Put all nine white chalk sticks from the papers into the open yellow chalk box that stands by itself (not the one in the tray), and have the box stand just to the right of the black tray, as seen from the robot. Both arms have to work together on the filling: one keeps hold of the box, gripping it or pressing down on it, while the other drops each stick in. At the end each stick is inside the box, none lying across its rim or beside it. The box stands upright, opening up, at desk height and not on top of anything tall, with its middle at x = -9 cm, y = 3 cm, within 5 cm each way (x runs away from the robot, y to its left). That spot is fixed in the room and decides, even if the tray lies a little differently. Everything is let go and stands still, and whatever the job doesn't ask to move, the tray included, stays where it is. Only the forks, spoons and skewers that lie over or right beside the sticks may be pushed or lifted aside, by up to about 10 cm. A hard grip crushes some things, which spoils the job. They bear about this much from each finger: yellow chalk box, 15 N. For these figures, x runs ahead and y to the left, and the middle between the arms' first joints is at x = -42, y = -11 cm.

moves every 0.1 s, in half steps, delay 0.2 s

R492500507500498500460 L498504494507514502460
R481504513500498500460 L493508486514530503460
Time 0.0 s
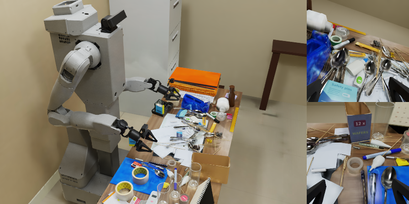C534 R504797569587537468466500406089e356785628 L547790684589532469477472407089e391785715

R474506518501496502472 L493510487518538502460e543508631
R473508518499496503493 L497508491519538500466e550504633
R474506518 L495510485518542502482e557500628
R477504519499496503500 L491512482520546503494e565496623
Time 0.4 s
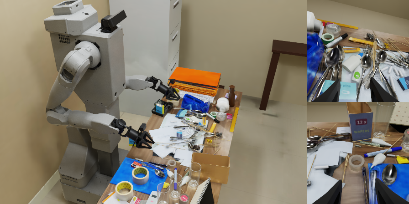C534 R501797572588538470468500405046e353783629 L547791683582536456461480410027e397786730

R476506521e465482491 L492510484520546503500e573490620
R475506520501496502500e464482489 L492510484522546503500e578486617
R474506518501494502500 L493512486522546503500e583480613
R474506518 L493512486522546501500e588474609
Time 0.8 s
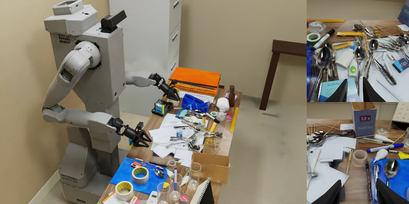C534 R497797575588538472470500405047e348780629 L546793681570542442442487420020e406785747

R474504518498496501500 L493512487522546501500e592470603
R475506520 L493514487522546501500e596464597
R475508520501496502500 L493514487523546500500e599460592
R475506520 L496512489523546498500e602458582
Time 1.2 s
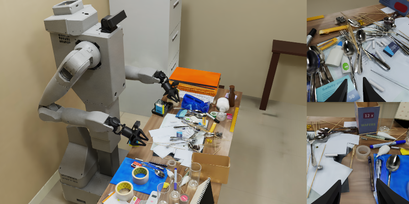C534 R492798579589538474472500404047e342777629 L544795678551550430421495439020e421780766

R475504520498496501500 L496512489521544499500e601456574
R476504521498494501500 L497512492520544497500e601454564
R473508520 L497510492520542497500e597454552
R474506518499496503500 L500510494520540497500
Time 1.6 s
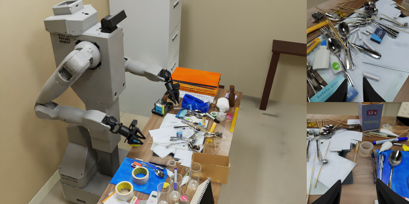C534 R489798582589539476474500403047e337774630 L543797675532558425408499460020e436774778

R475504520 L502508493518538496500
R475504520501496502500 L504506492517536494500
R475504520501496502500 L502508493515536495500
R475506520501494502500 L501506491515538495500
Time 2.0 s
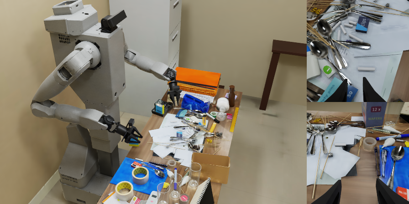C534 R484798586589539479477500403047e332769630 L541800674510568427401504490020e455765786

R476506521 L504506492515536495500
R475506520498496501500 L506506492514536493500
R474506522 L505506490513536493500
R473506520499496503500 L502508489513536493500
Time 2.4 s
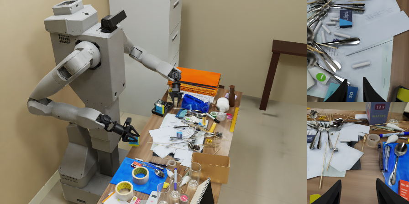C534 R480799589590540481479501402047e328766631 L540802672495574432401506514020e467761787

R475506520 L502506487512536492500
R474504518499496503500 L502506487512538492500
R475504520500494500500 L502506487513538493500
R475504520 L503506486510536492500
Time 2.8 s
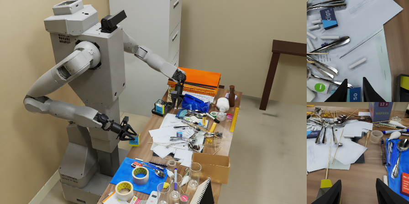C534 R475799592590541483481500402047e323761631 L539804671481580442409508540020e477758784

R475506520499496503500 L503506484509536490500
R476504521499496503500 L496510482510538492500
R475504520501496502500 L495512480508538493500
R473506518501496502500e474472482 L500508481508538493500
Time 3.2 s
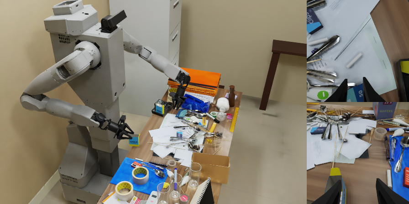C534 R471800596590541486484500401047e319757631 L539806671472585456423507563020e485757779

R473506520501494502500e474472480 L498508482508538493500
R474504522499494503500 L498510482507538491500
R475504520 L495510480507538491500e544484474
R473504525498494501500e473456259 L494512483509538490500e548478474
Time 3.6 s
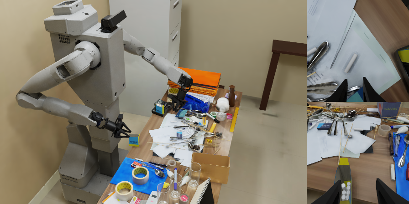C534 R467800600590542488487500401047e315752627 L538808669466589469443506582020e492758772

R474504518496494501500e483460287 L502502489506526494500
R469506522499492503500e493456292 L509498490504520494500
R468508522499492503500e501456308 L506502492504522494500
R469508520499492503500e507458330 L497510491506524494500e533478486
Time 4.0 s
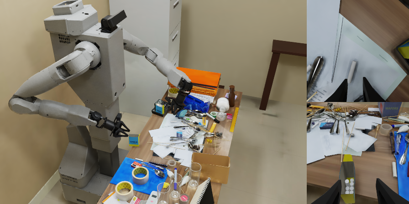C534 R465800602590541489488500401047e311748609 L536811666464591481462505592020e498756768

R474508516499494503500e512464355 L491508486503516497500e534472494
R478506514499494503500e515470382 L500500489502516495500
R481504513499494503500e515474405 L510494492504516494500
R487500511 L504502494506520494500
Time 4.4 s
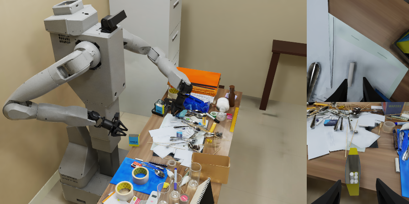C534 R461801605590542491490501401047e311743588 L535813665464593489476503597020e503753766

R492498507 L495510493505520496500e529478487
R495500504e512492462 L490508489502512499500e524478491
R497500503e512494462 L499498492
L510490492
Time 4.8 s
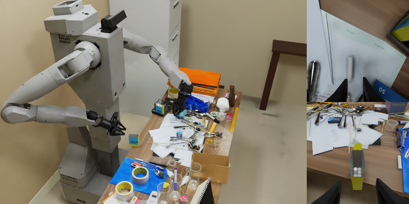C534 R459801606590543491490500400047e313741578 L535815666465594496487499599020e506750764

R504498494 L503496497
R502500495 L495504498
R502500495 L495504498
L497502499
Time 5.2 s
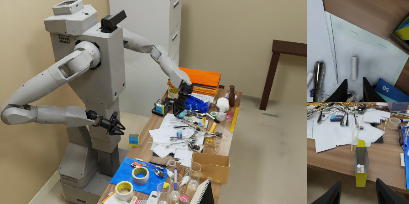C534 R458802608590543494493501400047e314740575 L537812665467594495487501599020e508749764

hold
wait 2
R522512496498502488500 L499506498
R544524493498504475500 L499512498
R549544489496504478500e546562492 L499516498
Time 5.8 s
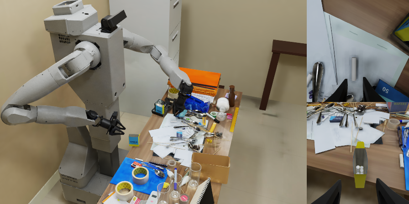C534 R459801607591541493492501400047e315741575 L537812665466594495487500599020e508749764

R538550495500502487500e549552478 L499516496e515484499
R526534495498498494500 L499512496e517478500
R520528491 L508508499
R514530497e527518480 L518502496
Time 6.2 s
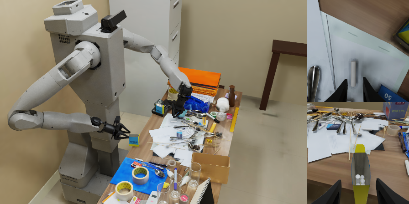C534 R467810606595530491490500400047e322750575 L534818665465594497489499599020e509748763

R511530502e529518475 L510510499
R511526500 L502512499e508490499
R509518497 L500512500e511486500
R508518499 L503508503
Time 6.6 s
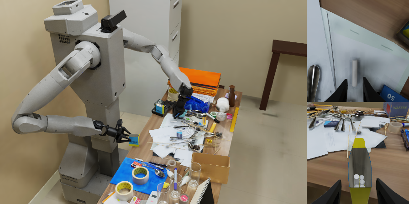C534 R469814606595529491490500400047e326754572 L536819664466594495487500599020e510747763

R505518502e517508483 L512500498
R507516502e520506478 L509502497
R507514502 L504506499
R504512499 L502506499
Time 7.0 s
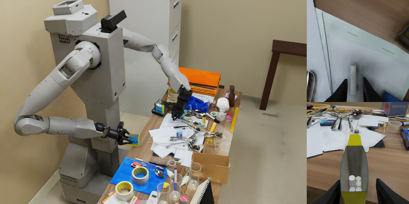C534 R471817605595529490489500401047e328756571 L536821664466594496487500599020e511746763

R500508500 Le508490499
R499504503 Le509488501
R499502503 L506496500
L507492495
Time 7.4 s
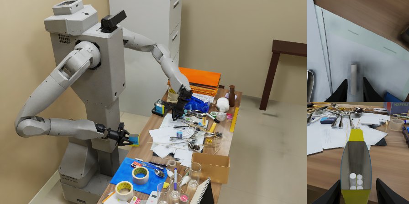C534 R471819605595529490490500401047e330756569 L535823665466594497488499599020e511746763

L505494496
hold
hold
hold
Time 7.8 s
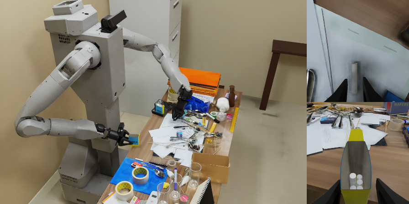C534 R471819605595529490490500401047e330756569 L536821664466594496487500599020e512745762

R500502500500500500495 L502508499
R500500500500500500495 L502514499
R500500500500500500495 L503516501
R500500500500500500495 L498518501
R500500500500500500495e510498481 L497520499
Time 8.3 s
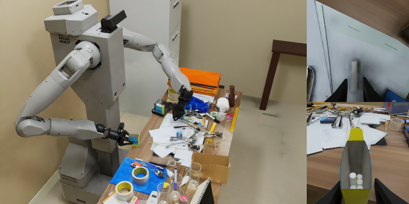C534 R471819605595529490490500401042e330756569 L538822664466594495486500599020e512745762

R500500500500500500495e512496479 L497522499
R502498499500498500495 L496516501
R499500498500500500495 L496510501
R498500501500500500495 L498506501
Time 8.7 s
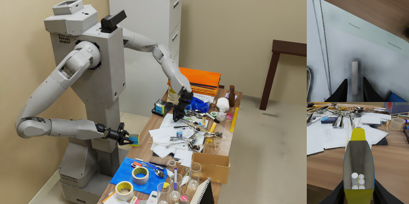C534 R471819605595529490490500401035e331756568 L538825664466594495486500599020e512746762

R498500501500500500495 L498504501
R498500501500500500495 L498504501
R500500500500500500495 L498504501
R500500500500500500495 L496504501
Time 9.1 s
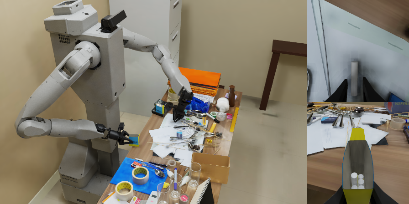C534 R471819605595529491490501400026e331756567 L538825664466594495486500599020e512746761

L498502501
hold
R502500499500500500508
hold
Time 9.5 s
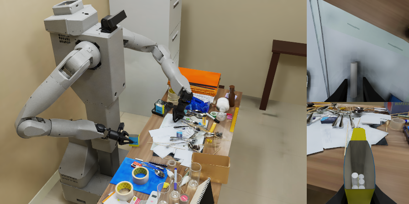C534 R471819605595529491490500400025e332756567 L538826664466594495486500599020e511746761

hold
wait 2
L500500500500500500495
L500500500500500500495
L500500500500500500495
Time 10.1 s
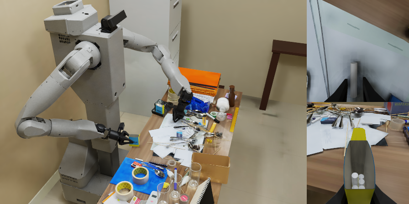C534 R472819605595529491490500401025e332756567 L538826664466594495486500599019e511746761

L500500500500500500495
L500500500500500500495
L500500500500500500495
L500500500500500500495
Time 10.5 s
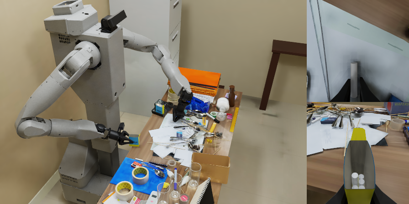C534 R472819605595529491490500401025e332756567 L538826664466594495486500599011e511746761

L500500500500500500495
L500500500500500500495
L500500500500500500495
R498484501 L498470501500496500508
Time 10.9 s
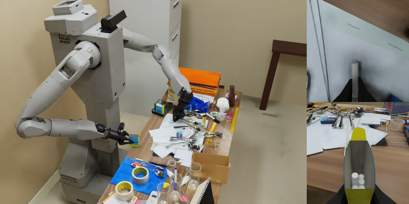C534 R472819605595529491490500401025e332756567 L538826664466594495486500599008e512746762

R498470501 L496440499500492500500
R498470501 L494440500500494500500
R509486526500484500500 L501446502498480501500
R522498549498470501500 L491456505497464503500
R534500558498464501500 L477460508496460506500
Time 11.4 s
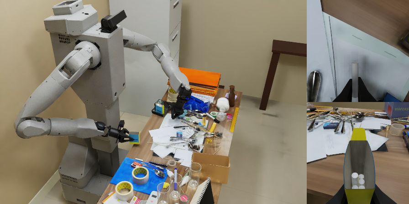C534 R472814606596529492492501400025e332755565 L535817663466594494482500598008e511744764

R540496558499464498500 L471468513498460505500
R539496556499462498500 L472468510498460505500
R537500555497462499500 L471468508498460505500
R539498554497464499500 L477478508498468505500
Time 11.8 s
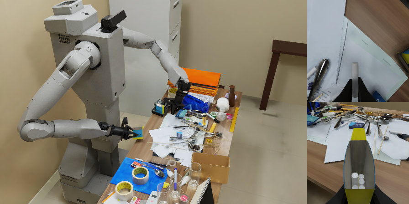C534 R478814620594529520520502402025e339758560 L532808663468593481453502588008e508741772

R539498556497464499500 L479488507499476504500
R540496558497464497500 L479496506499480504500
R541496555499464496500 L478496504499480503500
R542496557499464498500 L478494504497480503500
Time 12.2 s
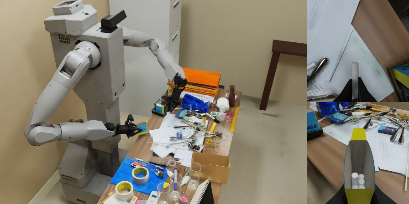C534 R484815632585530544545501411025e349763557 L528805664470592474437502577008e504739778

R542496557499464498500 L479494507497480503500
R544494558499464496500 L479496507499480504500
R544496558499466496500 L479496506499480504500
R544496558499466496500e574540518 L480494503499480503500
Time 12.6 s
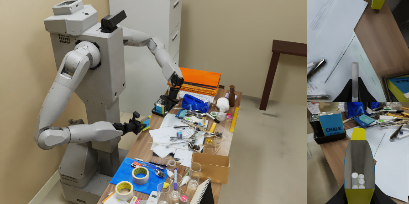C534 R490815645570529565568501426025e362769556 L525804664473591468427502568008e501739782

R542494559499464498500 L478494504499480503500
R543496561499464498500 L477496508499480504500
R543496561499464498500 L479496506499480504500
R546494558499464496500 L479496506499480504500
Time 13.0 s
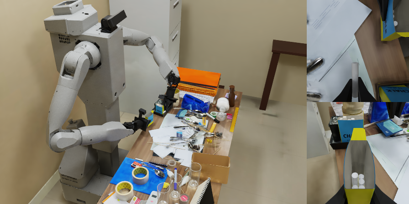C534 R495815655554529579583501444025e374776559 L522803663477590464419503558008e499739785

R545492560499464496500 L478496504499480503500
R534506537499480496500 L477496506499480503500
R522520513 L477496506499482504500
R501528502 L477496506498482505500
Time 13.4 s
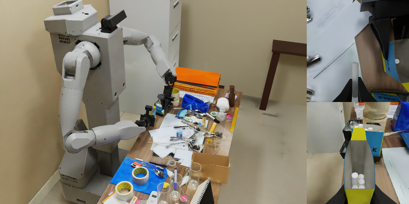C534 R502815666533529590594500466025e391781562 L519801663481589459411502546008e495738788

R489530500 L479496506498480505500
R492514503 L467502514501488504500
R495504504e493506509 L457508517
R495502504e493504509 L463506515
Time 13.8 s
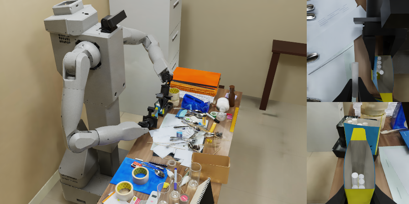C534 R504819667533530590594500466025e394782564 L515800664485588456406501535008e491738791

R492504507 L471506513
R493504505 L477504513
R495502504 L480504509
R496502501 L482502509
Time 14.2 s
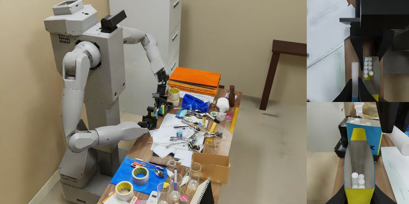C534 R503819667532529590594500466025e394782564 L509801666485588456406501534008e489737794

R496502501 L482504509
L482502509
L482504509
L487502507
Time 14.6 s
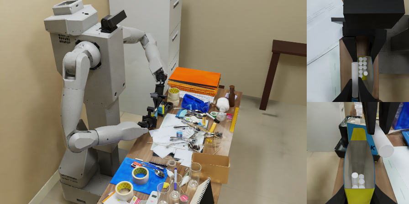C534 R503819667532529590594500466025e393782564 L506801667485589456406501534008e487736795

L493502505
hold
hold
hold
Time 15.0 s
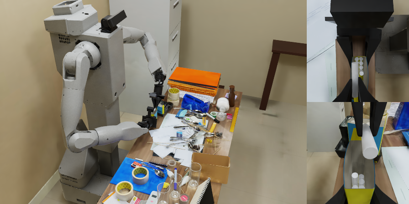C534 R503819667532529590594499467025e393782564 L505802668485589456406501534008e487736796

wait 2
L495500504
L493500509
L491500512
L494500508
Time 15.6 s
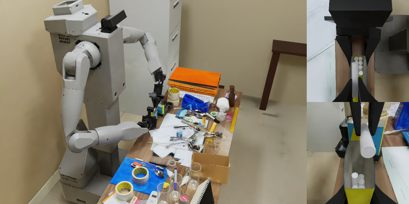C534 R503819667532529590594500467025e393782564 L504802668485589456406501534008e486735796

hold
hold
hold
hold
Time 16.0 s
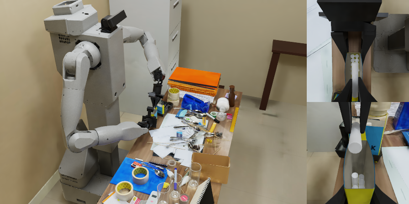C534 R503819667532529590594500467025e393782564 L503802670485589457406500533008e486734797

L501500497498500501514
L501500497498500501514
L500500500500500500510
hold
hold
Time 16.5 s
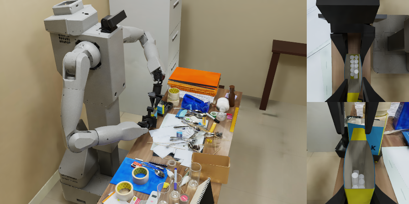C534 R503819667532529590594500467025e393782564 L503802669484588456406500534020e486734797

hold
hold
L528492488
L554484479502498499500
L560482477
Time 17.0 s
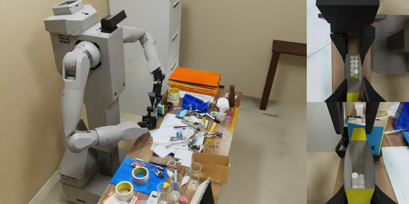C534 R503819667532529590594500467025e393782564 L503802670483589457406499534021e487735796

L548484462
L532494459501498497500
L528506443
L521510427502500499500
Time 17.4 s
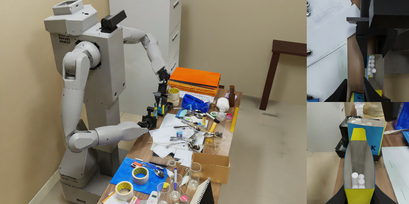C534 R503819667532529590594500467025e393782564 L513799665486589457405500532021e490737792

L521510422
L522508420501498497500
L523508422
L523510422502498499500
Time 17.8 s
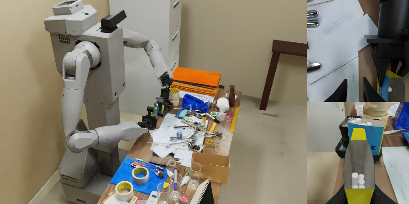C534 R503819667532529590594500467025e393782564 L517802651487590459405500530021e497747779

L515504446
L515504448
L517508441502500499500
L528516429505496496500
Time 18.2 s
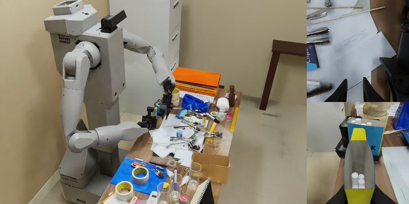C534 R503819667532529590594500467025e393782564 L519804639486590459405499530021e502754766

L515502441
L508498440
L514508440502500499500
L528518430e529508426
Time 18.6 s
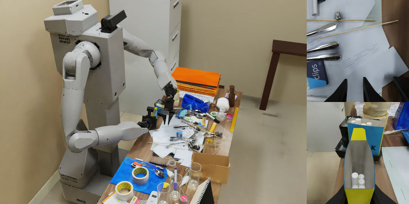C534 R503819667532529590594499467025e393782564 L522806628488591460404500529021e506757755

L518502445
L515496441499500498500
L516504437502498499500
L526514429
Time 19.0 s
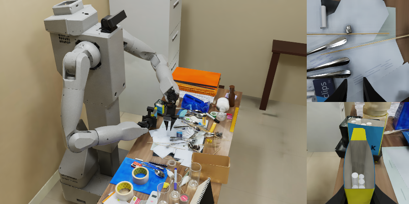C534 R503819667532529590594499467025e393782564 L526809619489592462404501528021e509758745

L515502446
L513498440499498498500e540468445
L515506435502498499500e539468437
L533508433506498498500e534474424
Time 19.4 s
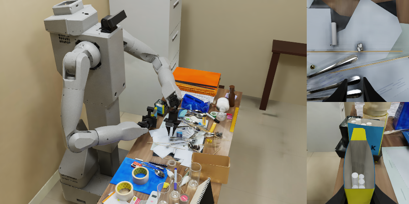C534 R503819667532529590594499467025e393782564 L529812608490592463404500527021e513758734

L535496443501498496500
L513492447499500496500
L507506459
L509516467
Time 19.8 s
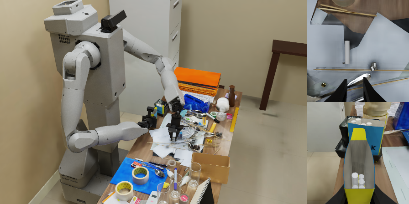C534 R503819667532529590594499467025e393782564 L533813598490593465403500525021e518754724

L509510478
L505512485e509490484
L504514492e509488490
L505512496
